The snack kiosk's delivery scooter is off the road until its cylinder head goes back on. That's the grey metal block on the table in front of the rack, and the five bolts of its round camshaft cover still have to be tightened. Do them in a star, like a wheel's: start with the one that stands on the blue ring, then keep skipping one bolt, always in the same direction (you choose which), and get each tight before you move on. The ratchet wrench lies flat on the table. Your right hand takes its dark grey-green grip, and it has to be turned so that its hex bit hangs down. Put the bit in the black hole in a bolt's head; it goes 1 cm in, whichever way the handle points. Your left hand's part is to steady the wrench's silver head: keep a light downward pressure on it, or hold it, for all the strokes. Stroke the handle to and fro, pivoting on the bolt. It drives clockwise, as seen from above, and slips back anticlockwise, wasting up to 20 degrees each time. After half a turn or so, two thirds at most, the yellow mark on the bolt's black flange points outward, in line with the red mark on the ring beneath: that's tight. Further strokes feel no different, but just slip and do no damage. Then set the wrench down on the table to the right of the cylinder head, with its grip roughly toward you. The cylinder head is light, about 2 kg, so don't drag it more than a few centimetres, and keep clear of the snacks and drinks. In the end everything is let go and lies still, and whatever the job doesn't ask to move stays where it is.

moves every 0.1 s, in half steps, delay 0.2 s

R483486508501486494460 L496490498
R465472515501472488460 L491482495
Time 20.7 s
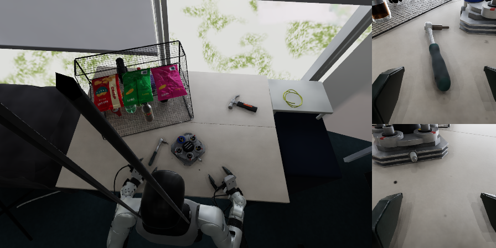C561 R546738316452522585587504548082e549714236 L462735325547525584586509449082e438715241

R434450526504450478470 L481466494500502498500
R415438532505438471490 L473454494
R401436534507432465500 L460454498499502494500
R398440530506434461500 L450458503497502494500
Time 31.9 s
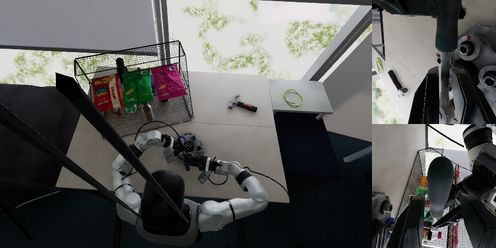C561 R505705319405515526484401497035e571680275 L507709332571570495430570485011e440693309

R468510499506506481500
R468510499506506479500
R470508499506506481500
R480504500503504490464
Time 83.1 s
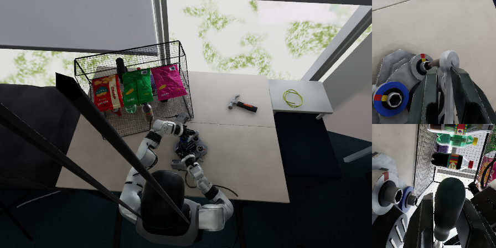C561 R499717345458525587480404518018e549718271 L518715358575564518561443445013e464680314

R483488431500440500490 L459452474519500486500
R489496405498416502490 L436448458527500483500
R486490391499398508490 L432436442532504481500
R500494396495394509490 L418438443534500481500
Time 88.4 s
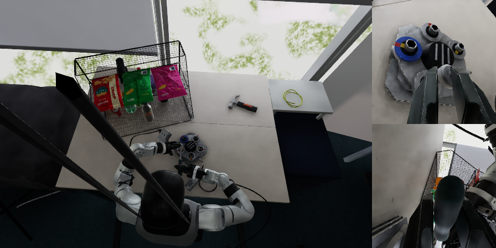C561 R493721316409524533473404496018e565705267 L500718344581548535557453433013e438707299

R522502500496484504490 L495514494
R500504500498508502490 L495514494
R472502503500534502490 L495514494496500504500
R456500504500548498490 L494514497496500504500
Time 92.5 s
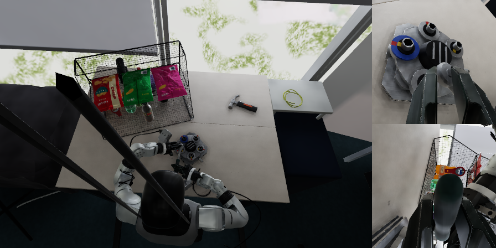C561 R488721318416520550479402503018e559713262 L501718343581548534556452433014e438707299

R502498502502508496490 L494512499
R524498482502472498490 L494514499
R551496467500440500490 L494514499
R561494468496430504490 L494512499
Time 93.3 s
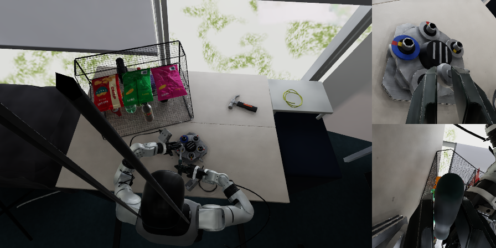C561 R494721316409524534473404495018e565706267 L501718343581548534556452433014e438707299

R520498498496482504490 L494514497
R498502498496506502490 L494514499
R470500501498534502490 L494514499
R454496504500550502490 L494514499
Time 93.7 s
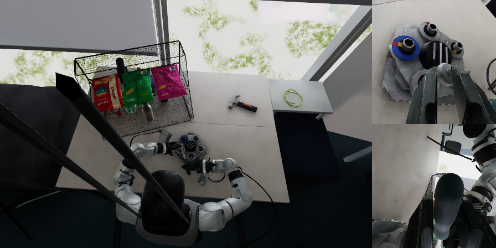C561 R502721315403522505478403491018e564701277 L501718343581548534556452433014e438707299

R445496509498560500490 L492514499
R443496515500562498490 L492514499
R440496524500566498490 L492514501
R441496532502570498490 L492514501
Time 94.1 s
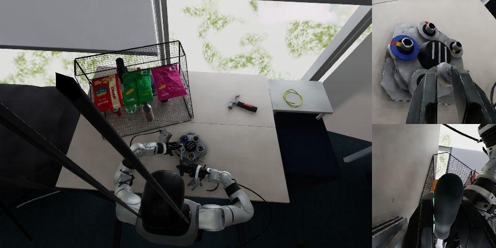C561 R494721316408520533478403498018e563707266 L501718343581548533556452433014e438707299

R455496532502560498490 L492514501
R469498529502550496490 L492514501
R500496502502506496490e489508493 L492514499
R526498481502474498490 L494514499
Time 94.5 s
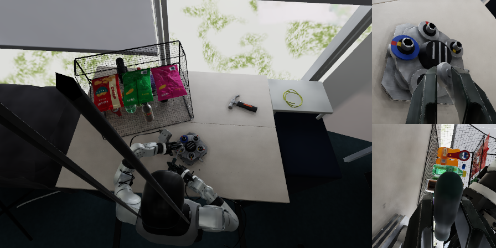C561 R484721321426521564479403507018e552718259 L501718343581548534556452433014e438707299

R553496467500440500490 L494514499
R561492468496428504490 L494514499
R564490476495426507490 L494514501
R565492484493432507490 L494514499
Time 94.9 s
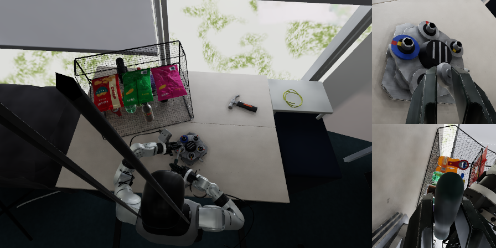C561 R489721318416523549473404500018e558713262 L501718343581548534556452433014e438707299

R556494493493444509490 L494514499
R548496497495452507490 L494514499
R520498498496482504490 L494514499
R498500498496506502490 L494514499
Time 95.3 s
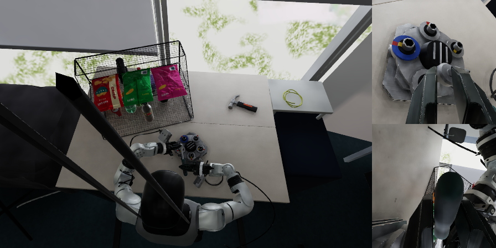C561 R500721315403523511476403491018e565702274 L501718343581548534556452433014e438707299

R470498501498534504490 L494514497
R454498502500548502490 L492514499
R445498509500558500490 L492514499
R441494518500562498490 L492514499
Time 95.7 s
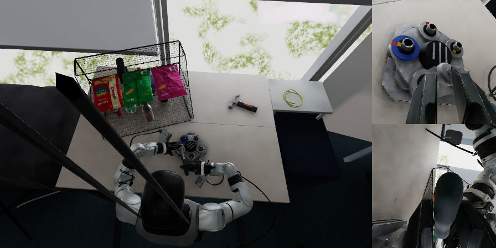C561 R500721315403521512478403492018e564702275 L501718343581547534556452433014e438707299

R440494524500566498490 L492514501
R441494532500570498490 L492514501
R455494530502560498490 L492514499
R468498527502550498490 L492514499
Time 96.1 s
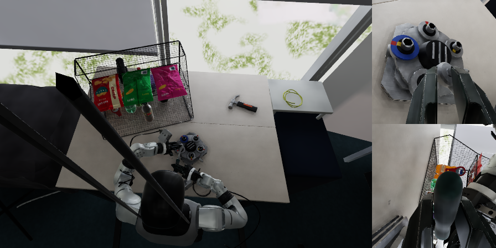C561 R490721317414521546478402502018e560712262 L501718343581548534556452433014e438707299

R483496514504528498490 L494514499
R495498507502514498490 L494514499
L494514499
L494514499
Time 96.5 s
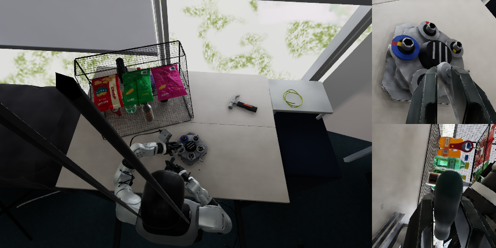C561 R483721322431521569479403509018e545722256 L501718343581548534556452433014e438707299

L494514499
L494514499
L494514499
L494514499
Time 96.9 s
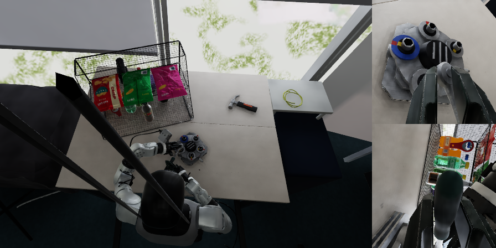C561 R483721322432522570478403509018e545722256 L501718343581548534556452433014e438707299

L494514499
L494514499
L494514499
L494514499
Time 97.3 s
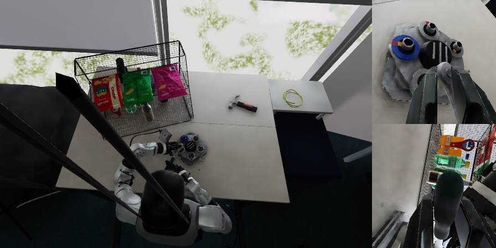C561 R483721322433522571478403509018e547721257 L501718343581548534556452433014e438707299

L494514499
R515500487500478500490 L494514499
R530500473500458500490 L494514499
R549498467500436500490 L494514499
R559492468496424504490 L494514499
R568494475494422505490 L494514499
R569492481493426507490 L494514499
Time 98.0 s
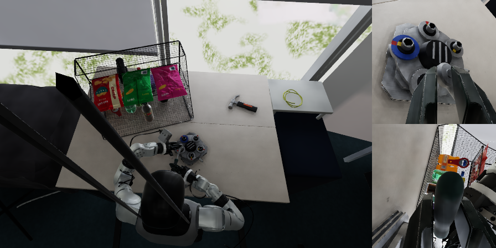C561 R489721318417523551474404500018e558714261 L501718343581548534556452433014e438707299

R560492492493440509490 L494514499
R554496497492452505490 L494514499
R526496500492482505490 L492514499
R504496500494506503490 L492514499
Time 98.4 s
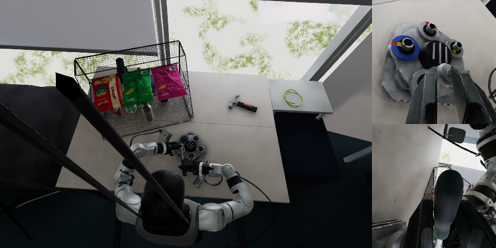C561 R499721315403523511476403490018e565702274 L501718343581548534556452433014e438707299

R476494504496534502490 L492514499
R460494506498548500490 L492514499
R451490515498558500490 L492514499
R450490519500560500490 L490514501
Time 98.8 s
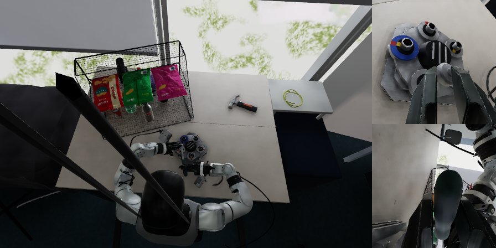C561 R499721315403521513478403492018e564703274 L501718343581547534556452433014e438707299

R446492527500566500490 L490514501
R447494533502570498490 L492514501
R457494532502558496490 L492514501
R468496527502546496490 L492514501
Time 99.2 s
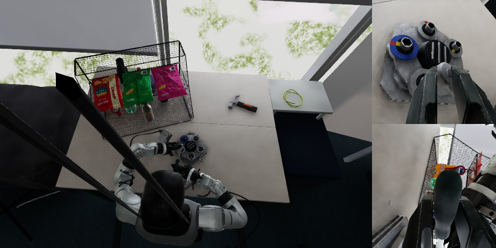C561 R490721317414520547478402502019e560713261 L501718343581547533556452432014e438707299

R483496514502522496490 L492514501
R495498507502510496490 L492514499
R498492498 L490498503
R498490498 L489480507
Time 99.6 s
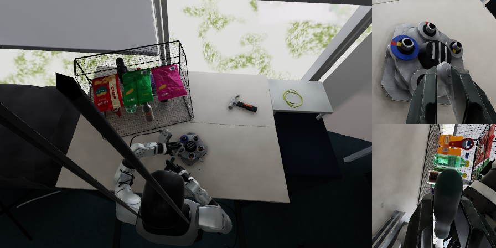C561 R483720322432521571480403510018e545722256 L501718343581548534556452433014e438707299

R496482500 L487466509
R496476500 L487450513
R496468500 L493444515503496494500
R494462499504496504490 L500440516505496489500
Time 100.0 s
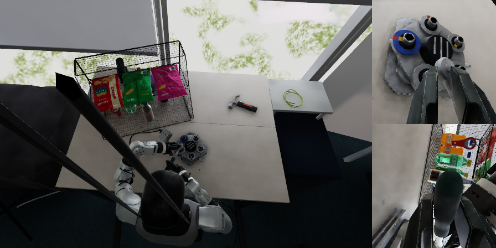C561 R484720322434524571477403511019e546722256 L500718342579553531558453433013e438705301

R500464498504494504490 L505446514505496489500
R503472492502490502490 L507448513505498489500
R527478485502478502490 L519456508503500488500
R548484481502470502490 L529462505503500488500
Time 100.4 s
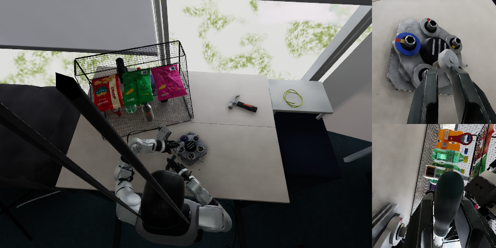C561 R485716323435523572477403510018e547721258 L499713342578556530559454434013e439703303

R578486479502460504490e599422489 L543468504501502488500
R594480477503456510490e591406489 L551468503499504488500
R606484478499454510490 L553470505497502486500
R609480482499456512490 L551474505497502486500
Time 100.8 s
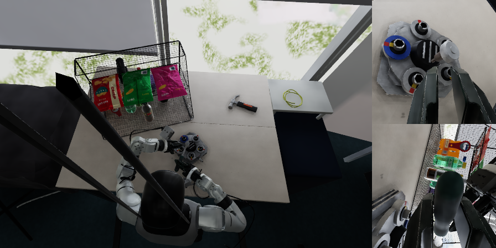C561 R497716321425525562472404506018e560712258 L503712341579555526556452433013e442702305

R589482488501462512490 L543478508497500488500
R575488489499470510490 L531480513501500490500
R547498491501482506490 L519484514501498490500
R529504493498490504490 L509484515503496490500
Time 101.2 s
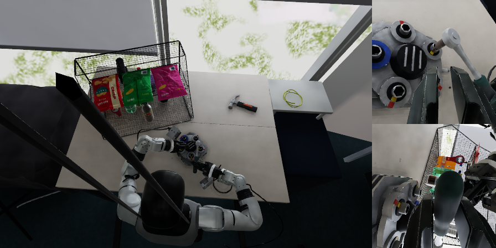C561 R514715319412523542474403500018e569699259 L510713339581555520553447433013e446702306

R512496499500496504490 L507478515505496489500
R506490501 L507474515505496489500
R504486502 L507472515507496489500
R504486502 L505470516507494489500
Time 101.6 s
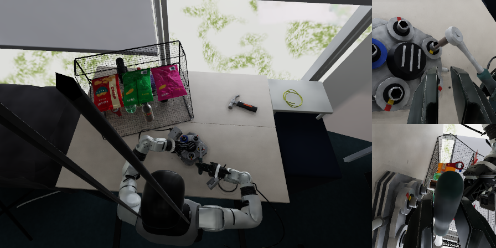C561 R518718317410523537475403500018e570698262 L511715339581555518552446434013e447702306

R504486502 L505470516507494489500
R502486502 L505470516507494489500
R502488502 L505474514505496491500
R500488502 L505480508503498494500
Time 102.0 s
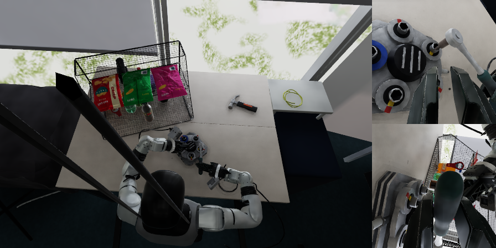C561 R519717317410523536475403500018e570698262 L511714340582554520552446434013e447702306

R500492502 L502490504
R500496502
hold
hold
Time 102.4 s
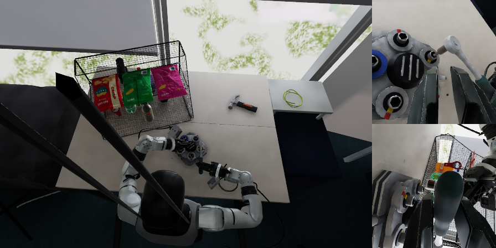C561 R519716317409522536476403499018e570698262 L512711341583551522551445433013e447702307

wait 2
R504500500500498500490 L508502503
R510500499498496498490 L518502504
R508506499 L535508513
R506514497 L548512516
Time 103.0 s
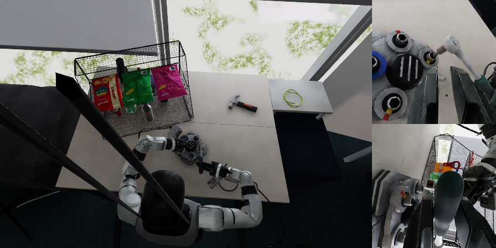C561 R519715318409521536477403499018e570698262 L513711341584550522550445433013e448701307

R502518496 L550520519
R500520498 L548526522
R500522498 L536532515
R502522498 L525534510
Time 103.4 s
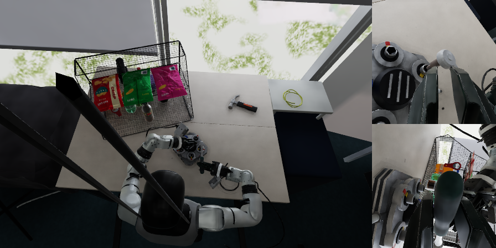C561 R520716318409522535477403499018e570698263 L521712343584549521549444433013e453700308

R502520498 L512536501
R500520498 L510538495
R500516496 L507532493
R498512496 L505526491
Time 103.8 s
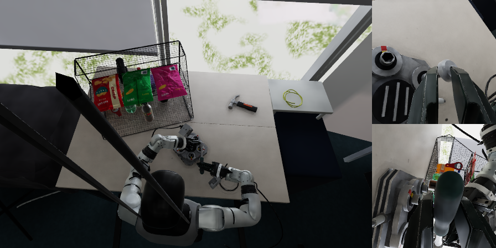C561 R520719318409522535477403499018e569699263 L525716345584549522550444434013e456700308

R490506499500510500490 L503522492501502506500
R480504504500522500490 L501520492499504506500
R465502511500538500490 L499518492499504506500
R456502518500550498490 L499518490499502506500
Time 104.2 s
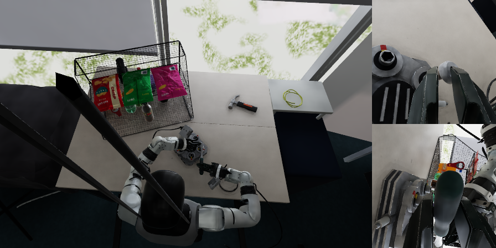C561 R519720318410522538476403500018e568701261 L525718345585548523550444434013e456702308

R450498527500560498490 L499518490499502506500
R451498533500564498490 L499518492499502506500
R454498541500566496490 L499516492497502506500
R458500544499568494490 L497516494497502506500
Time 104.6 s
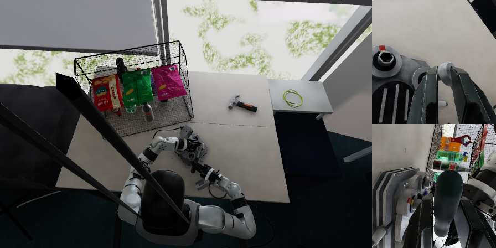C561 R512720321425521563479403507019e563708251 L526718345585548523549445433013e456702308

R469500537499556494490 L497514494496502504500
R481502528499544494490 L497514494
R498502498501506494490 L497514494
R512502475501476494490 L497514494
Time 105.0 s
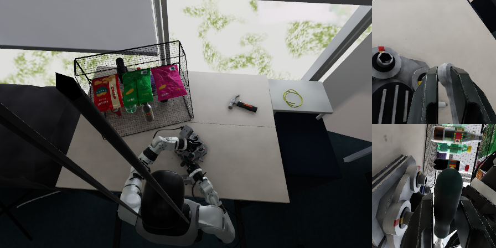C561 R505720328450522584484403515018e548720248 L526718345585548523549444433013e456702308

R532498455502442498490 L495512494
R547496449500430502490 L495514494
R556494455496426504490 L495514494
R559494464497430506490 L497512494
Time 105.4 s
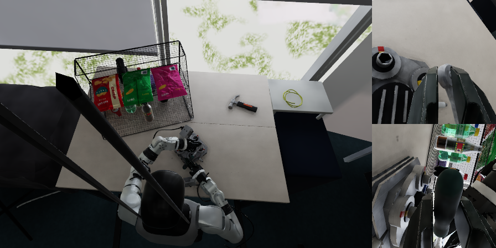C561 R508721324439524575475404510019e556714249 L526718345585548523549444433013e456702308

R552494475497440508490 L497512494
R550498481497448506490 L497512494
R521502490496482504490 L495514494
R496500500498510504490 L495514494
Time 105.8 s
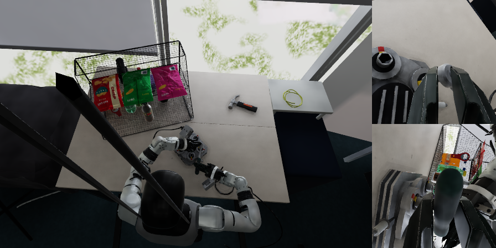C561 R517720318413524543474404500019e569701258 L526718345585548523549444433013e456702308

R471500511498538502490 L495514494
R457500516500548500490 L495512494
R450498527500560500490 L495512494
R451498535500564498490 L496512496
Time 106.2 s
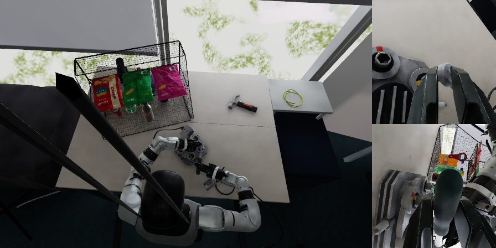C561 R516720319415522549477403502018e567702257 L526718345585547522549444433013e456702308

R454498541500566496490 L496512496
R458500544499568494490e386588481 L496512496
R469500537499558494490e393570490 L496512496
R481502528499544494490 L496512496
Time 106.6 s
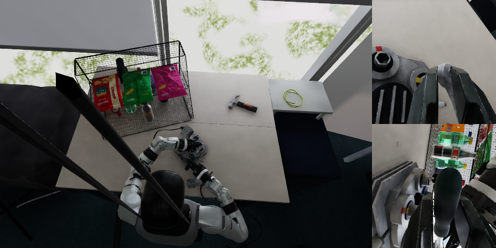C561 R507720325439521576481403512019e557714249 L526718345585547522549444433013e456702308

R498502498501504492490 L496512496
R512502475501474494490 L496512496
R532500455502444496490 L496512496
R545496447500430502490 L496512498
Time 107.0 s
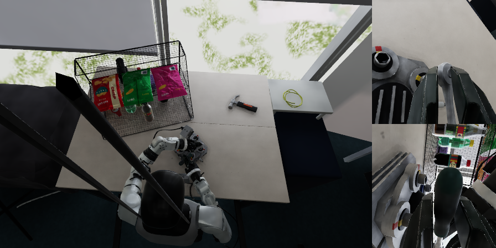C561 R505720329453523585481403515019e547719248 L526718344585548522549444433013e457702308

R556496455498426504490 L496512498
R557492462497428508490 L496512498
R554496473495438509490 L496512498
R548498479495448507490 L496512498
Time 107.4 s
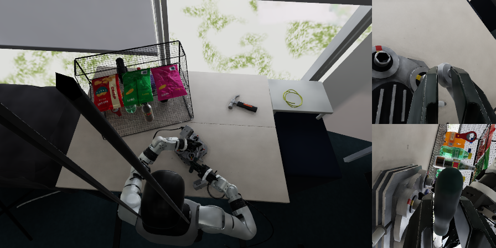C561 R513721321423524559473404504019e565705253 L526718344585548522548444433013e456702308

R529500489496470504490 L496512498
R513504493496488502490 L496512496
R504502498 L496512496
L494512499
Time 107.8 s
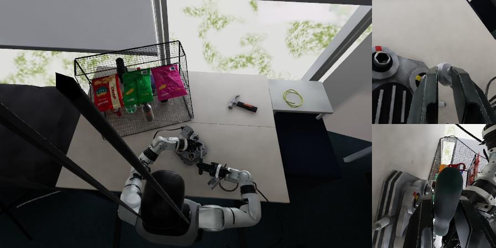C561 R520720318409523535475403499019e569699263 L527718344585547522549444433013e457702308

L494512499
L494512499
L494512499
L494512497
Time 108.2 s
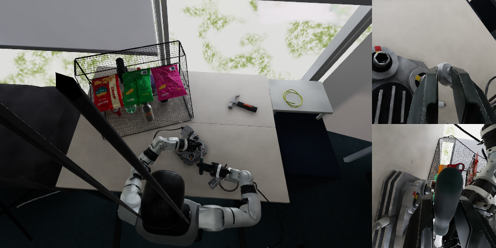C561 R520720318409522534476403499019e569699263 L527718344585547522548444433013e457702308

L494512497
L494512499
L494512499
L494512499
L494512499
R490502501500512500490 L494512499
R480502504500522500490 L494512499
R467500513500540500490 L494512499
R458498518500550498490 L494512499
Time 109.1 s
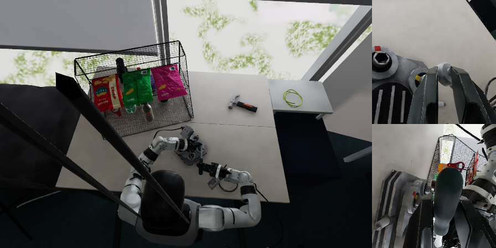C561 R520720318409522536476403499018e569699263 L527718344585547522548444433013e457702308

R452496529500560498490 L494512499
R451496533500562498490 L494512501
R456498540500566498490 L494512501
R458498544500568496490 L494512501
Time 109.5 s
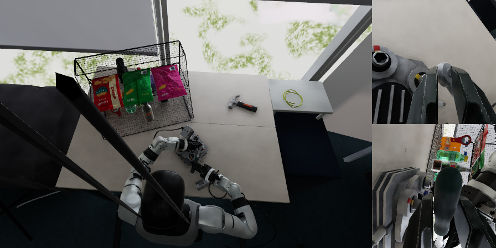C561 R512720321425521563478403507019e563707252 L527718344585547521548444433013e457702308

R470498539500558496490 L494512499
R481498528499544494490 L494512501
R500500498501506494490 L494512499
R514500475502474496490 L494512499
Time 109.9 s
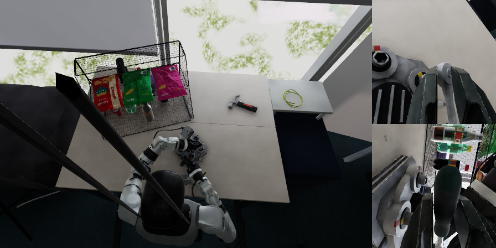C561 R505720329453522585484403516018e550719248 L527718344585547522548444433014e457702308

R534498455502442498490 L494512499
R547494449498430504490 L496512500
R556492455497426506490 L496512500
R559490462495430509490 L496512500
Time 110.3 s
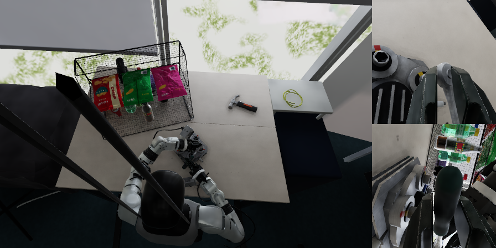C561 R508721325439524575475404510018e557713250 L527718344585548521548444432014e457702308

R554494473495440509490 L496512498
R550494481497448508490 L496512498
R521500490496480504490 L494512499
R496500498498510502490 L494512499
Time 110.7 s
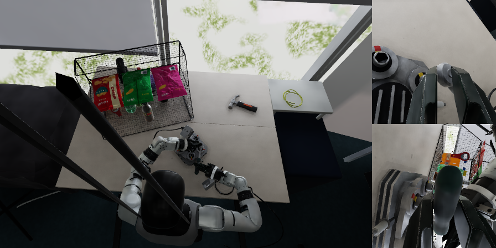C561 R517720318413524543474404500018e569700258 L527718344585547522548444433014e457702308

R471498511500538502490 L494512499
R458498518500550500490 L494512499
R450496529500560500490 L494512501
R451496533500564500490 L494512501
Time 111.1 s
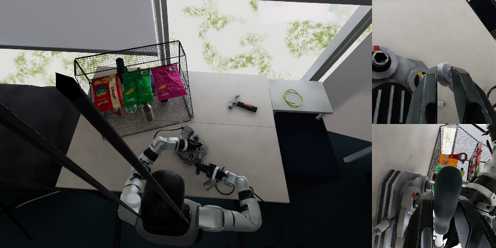C561 R516720319415522549476403502019e568701257 L527718344585547521548444433014e457702308

R456496540500566496490 L494512501
R458498544500568496490 L494510501
R469496537500556496490 L494512501
R479498528500544496490 L494512501
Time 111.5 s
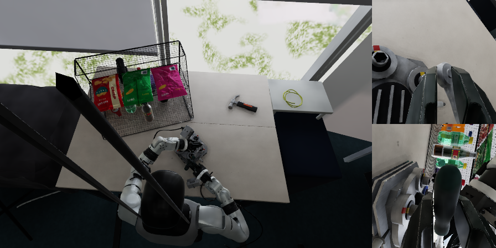C561 R507720325439521576481403512018e558713249 L527718344585547521548444433014e457702308

R498500498501506494490e487506495 L494510501
R512500475502474496490 L494510499
R534496453502442498490 L494510499
R545492447498428504490 L496512500
